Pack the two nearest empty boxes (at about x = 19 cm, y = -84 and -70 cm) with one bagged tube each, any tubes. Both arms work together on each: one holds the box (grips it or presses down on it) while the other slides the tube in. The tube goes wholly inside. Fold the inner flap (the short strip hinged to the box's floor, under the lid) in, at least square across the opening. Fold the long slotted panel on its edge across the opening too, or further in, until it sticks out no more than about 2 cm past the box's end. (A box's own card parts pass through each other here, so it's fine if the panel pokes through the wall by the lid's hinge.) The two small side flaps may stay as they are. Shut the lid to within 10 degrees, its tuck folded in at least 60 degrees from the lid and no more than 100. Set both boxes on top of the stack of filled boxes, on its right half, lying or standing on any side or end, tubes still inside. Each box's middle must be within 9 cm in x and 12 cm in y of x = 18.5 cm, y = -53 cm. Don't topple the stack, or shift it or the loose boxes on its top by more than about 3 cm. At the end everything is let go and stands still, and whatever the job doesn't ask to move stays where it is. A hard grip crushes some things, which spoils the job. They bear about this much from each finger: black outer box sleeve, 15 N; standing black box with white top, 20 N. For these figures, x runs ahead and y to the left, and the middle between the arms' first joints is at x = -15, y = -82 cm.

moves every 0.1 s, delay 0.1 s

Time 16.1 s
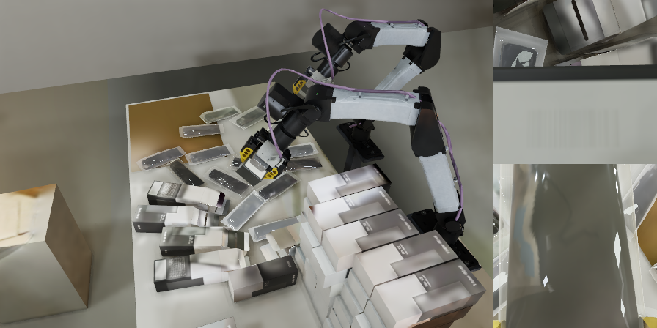C543 R543659493436574478425445537050 L504668426440579489423447535063

R497480486503498499500
R501467491503498500500
R503460491503498501500
R505467492504497499500
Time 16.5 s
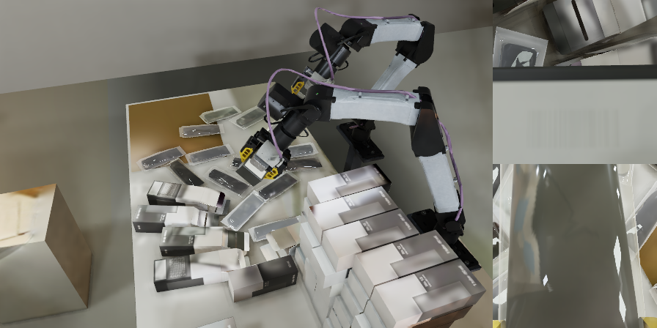C543 R541655487439575476422446532050 L504668426440579489423447535063

R505474493505497497500
R504477494505496497500
R505477492505494498500
R496489503508490497500
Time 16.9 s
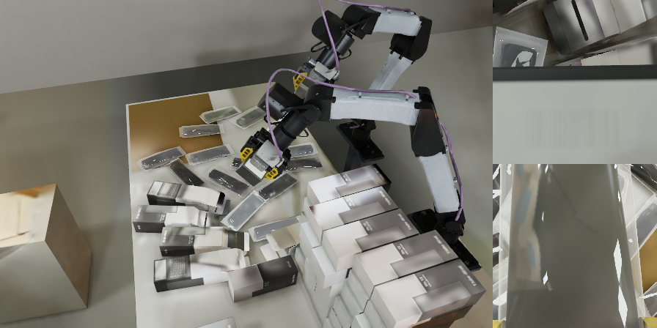C543 R542646483441577474419447526050 L504668426440579489423447535063

R487502515511486496500
R481513523511488494500
R480516523509490494500
R488507511505491497500
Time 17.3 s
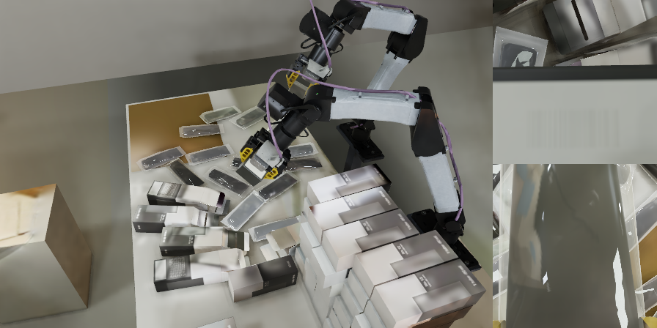C543 R537647488448582477415451517050 L504668426440579490423447535063

R495499503502493500500
R500493498501494502500
R501492498500496502500
R501493499500497502500
